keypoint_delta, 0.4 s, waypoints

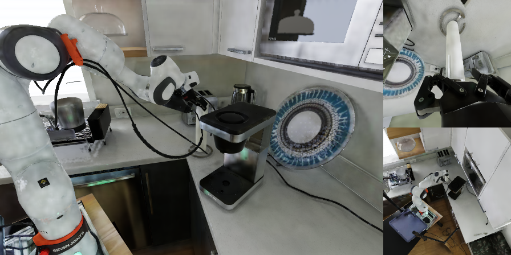R 30 331 901, 44 74 51, -75 0 66, 87. Camera 601, -1 44 90, 100 2 0

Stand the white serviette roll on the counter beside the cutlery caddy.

R519515516498500502505501497
